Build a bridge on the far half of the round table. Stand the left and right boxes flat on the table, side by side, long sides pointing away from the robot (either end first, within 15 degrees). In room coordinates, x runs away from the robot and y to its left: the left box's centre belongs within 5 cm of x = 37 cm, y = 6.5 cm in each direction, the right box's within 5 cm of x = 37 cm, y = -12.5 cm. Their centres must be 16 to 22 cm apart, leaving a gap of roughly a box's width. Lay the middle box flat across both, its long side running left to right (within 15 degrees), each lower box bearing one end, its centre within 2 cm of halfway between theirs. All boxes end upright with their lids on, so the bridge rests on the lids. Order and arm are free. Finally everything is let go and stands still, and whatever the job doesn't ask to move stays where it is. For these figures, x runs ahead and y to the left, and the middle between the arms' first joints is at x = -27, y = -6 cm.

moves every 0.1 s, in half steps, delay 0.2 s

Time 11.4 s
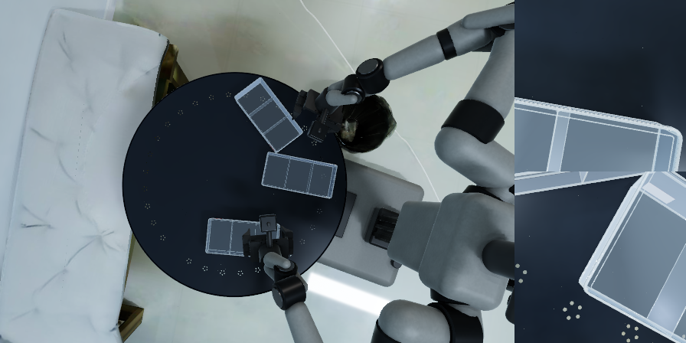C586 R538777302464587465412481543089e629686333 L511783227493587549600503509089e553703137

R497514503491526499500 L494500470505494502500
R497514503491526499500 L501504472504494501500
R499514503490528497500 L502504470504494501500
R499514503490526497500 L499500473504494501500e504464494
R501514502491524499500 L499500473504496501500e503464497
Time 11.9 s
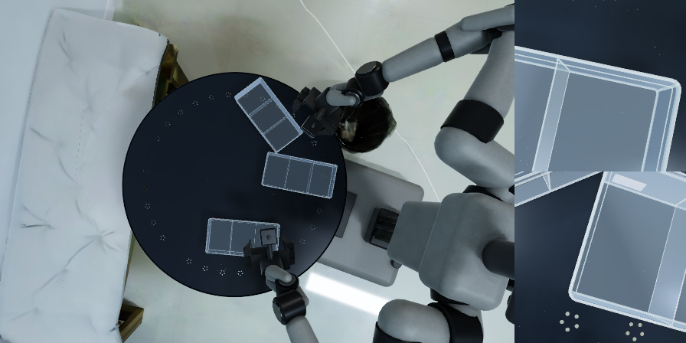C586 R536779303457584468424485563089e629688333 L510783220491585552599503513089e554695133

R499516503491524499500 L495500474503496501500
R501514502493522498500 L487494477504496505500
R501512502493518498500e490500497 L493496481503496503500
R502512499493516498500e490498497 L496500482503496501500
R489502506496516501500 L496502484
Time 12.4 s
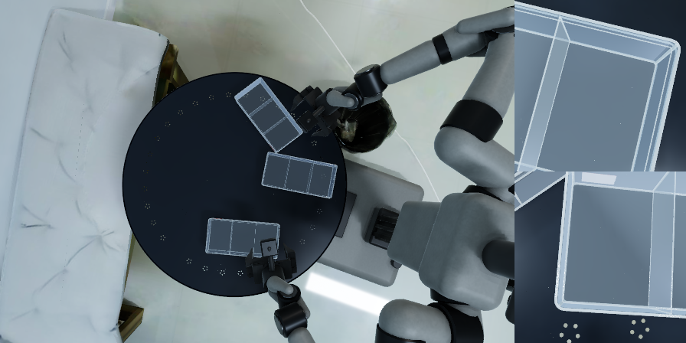C586 R537783304453583471437492577089e629690332 L510784214490584554599502516089e556689132

R480490509497514503500 L498502484503496501500
R492500501496512499500 L499502485
R495502504498512501500 L499504485503496501500
R496502506498512501500 L500504487
R497502503498508501500 L498504490
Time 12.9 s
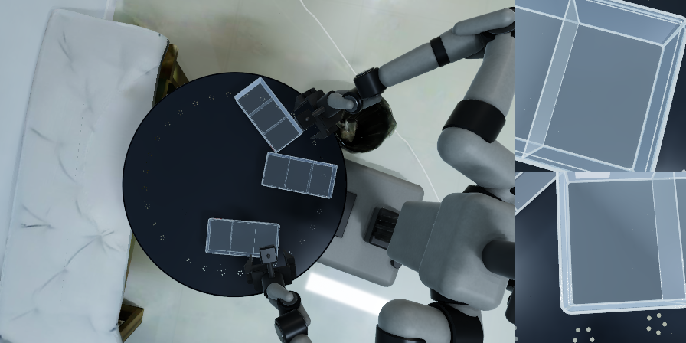C586 R536783304450582472445495584089e628691332 L510784211489583554598501518089e556687131

R497506503497508499500 L499502492503498501500
R499506503496510499500 L499502492
R501506502496510499500 L500502489502496499500
R499506503497510499500 L500504489
R499506503497510499500 L499502492503498501500
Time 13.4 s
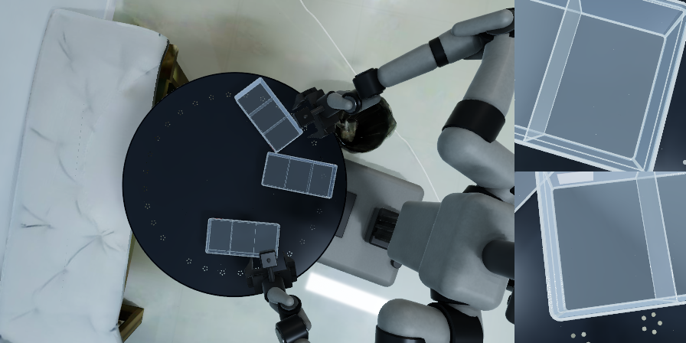C586 R535784305448581475452497588089e627692332 L511784208488583555598501520089e557685131

R498506501496508501500 L498502490503498501500
R499506503497508499500 L500502489
R499506504497510499500 L500502489503496501500
R496504501496510499500 L501502491
R499504503498508501500 L499504492
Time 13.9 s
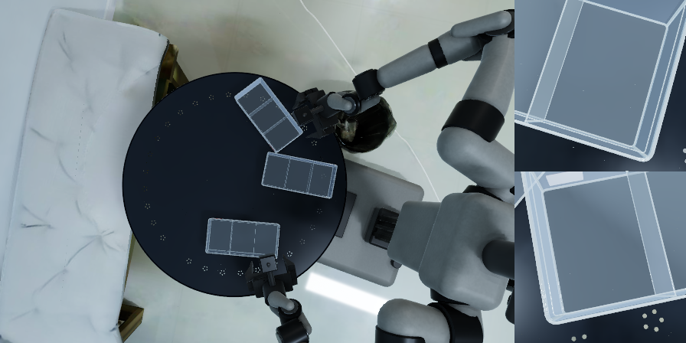C586 R535784305446581476458499591089e627693332 L511784206488582556598500521089e558684131

R499504503 L499502496
Re496494499
Re494494500
R496496501
R494494502
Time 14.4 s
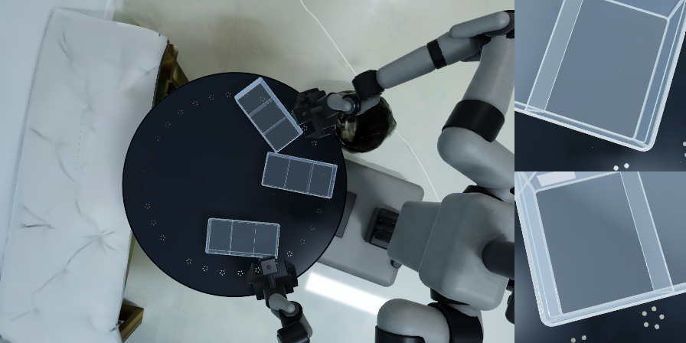C586 R536786305446581477461500592089e627693332 L511785205487582556598500522089e558683131

hold
hold
hold
R501502497
R504504499
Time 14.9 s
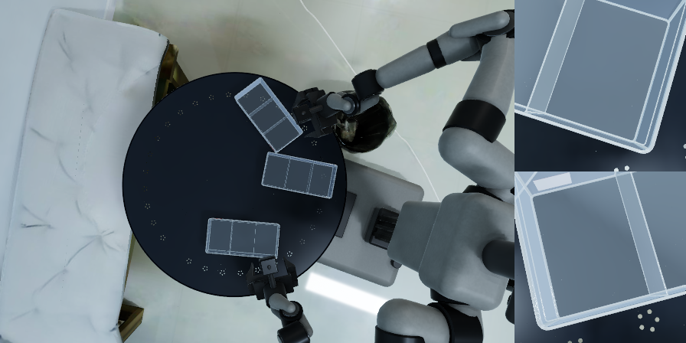C586 R534785306445581478462499592089e627693332 L511785205487581556598500522089e558683131

hold
hold
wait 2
R500512500 L498512501
R501524502 L498524501
R500530500 L499532503
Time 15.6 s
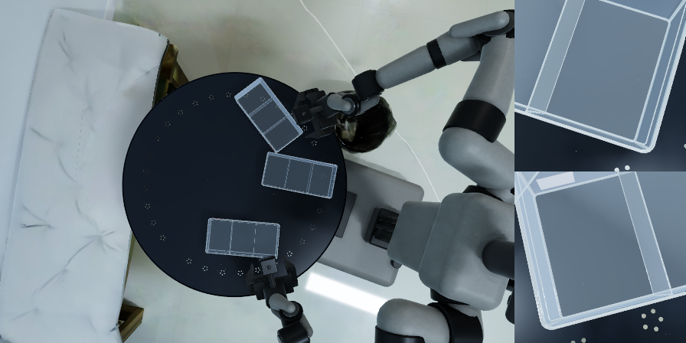C586 R534785306445581478462499593089e626694332 L511785204487582556597500523089e558684131

R502532495 L502528510
R501526496 L499520509
R499526496 L497520510
R497530497 L495524508
R499532496 L495528510
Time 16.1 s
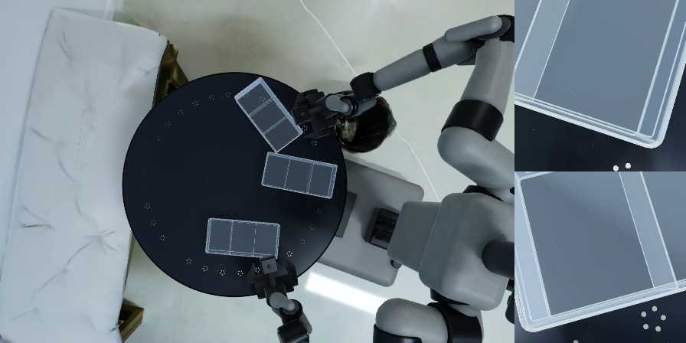C586 R534791306445581479463499593089e626698331 L512792204487582556597500523089e558689131

R497528497 L498526511
R485518499 L490516520
R475512501 L484508525
R474506499 L482502526
R478504504500494500500 L482502519
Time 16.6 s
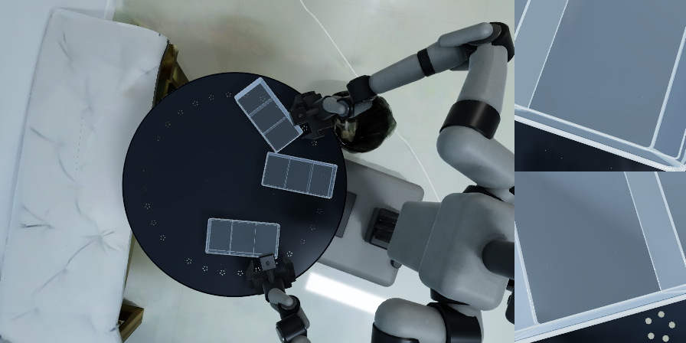C586 R533798306445581478463500593089e625703330 L510798206486582556597500523089e557696132

R477500513500490500500 L475498520502504499500
R478496516502492499500 L475494518
R478496516502490499500 L473494518
R476496515501486502500 L473496518500504500500
R474496522501484502500 L467494520
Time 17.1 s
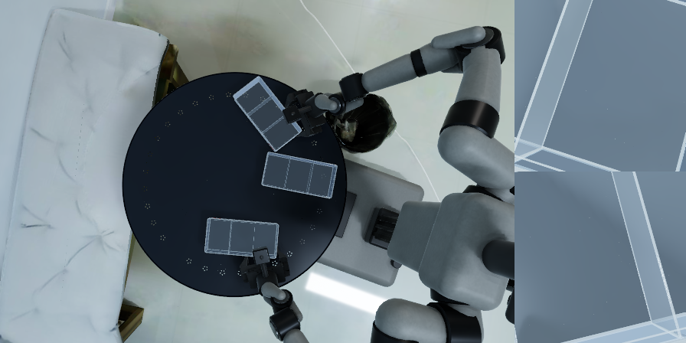C586 R528799308447581474457501590089e622706329 L506799210488581557598499522089e556701134

R476496517501486502500 L470492517501504502500
R474494516501486502500 L471492519501506502500
R471494515501486502500 L469494520
R468492516501484502500 L466494523500504500500
R468492516501484504500 L466492523500504500500
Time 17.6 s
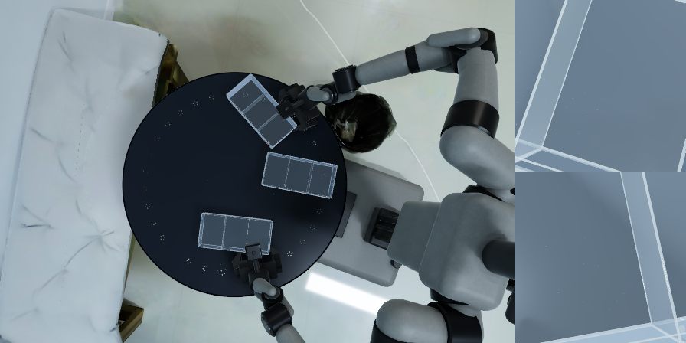C586 R525800312451581469448501585089e619708329 L501799212490581558598499518089e555704136

R471492515501486504500 L471492521
R472494512501486502500 L471492519501504502500
R470496511500486500500 L470492522501506502500
R466494512501484502500 L468492522
R465492510501484502500 L466490525500504500500
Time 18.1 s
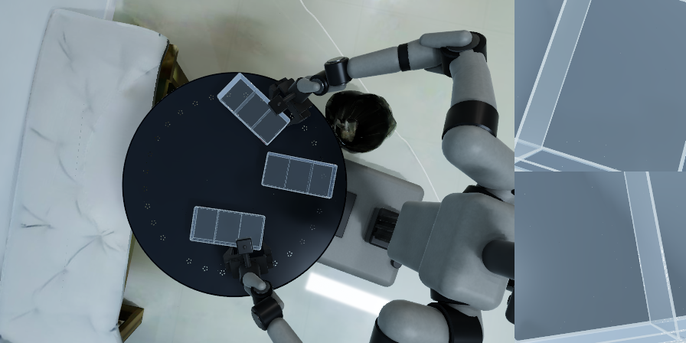C586 R518800316455581463437501578089e614710328 L494800216492581558599499515089e552709139

R469494509501486502500 L470492522
R467494508501486502500 L470490522501504502500
R466494506501486502500 L470490524501506502500
R465492504501486502500 L468490524
R465492502501486502500 L467490527501504502500
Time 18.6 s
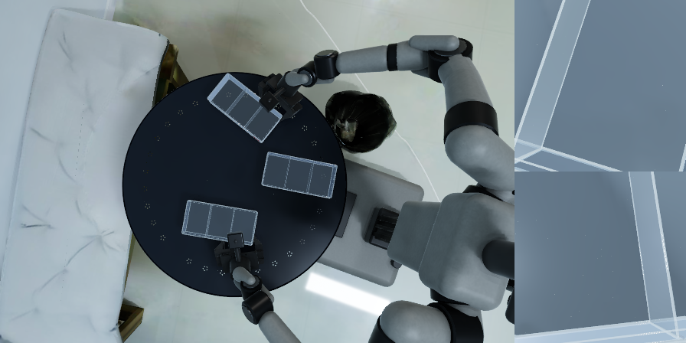C586 R512800318460581458428501570089e608713326 L488800220494581558599499512089e550713143

R467494503501486502500 L470490524
R466494500499488503500 L470490524500504500500
R467494497500490500500 L470490524
R466494493500488500500 L467488527503504501500
R464492494501488502500 L469488526503506501500
